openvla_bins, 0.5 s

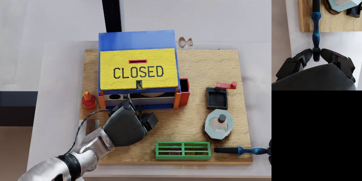R 335 147 867, -15 -5 99, 1 -100 -4, 18, tips -11 64 126, -11 90 123, -47 34 57. L 10 65 911, 33 -16 93, 91 -22 -36, 0, tips 20 74 116, 24 80 120, 51 33 44. Camera 892, -1 -45 -89

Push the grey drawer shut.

112 128 128 163 129 119 0 128 128 128 128 128 128 128 128 128 131 116 102 128 131 135 0 128 128 128 128 128 128 128 128 128
